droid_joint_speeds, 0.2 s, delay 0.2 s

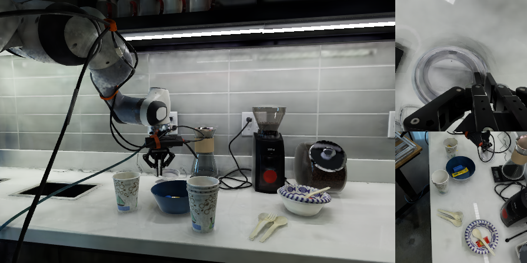R joints 21 39 18 -88 -8 134 -35, 588 455 67, 5 17 -98, -97 23 -1, 10. Camera 250 -418 325, 51 85 -9, 86 -52 -1

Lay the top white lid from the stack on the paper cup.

[-0.06, -0.66, 0.04, -0.69, 0.09, 0.06, 0.02, 1.00]
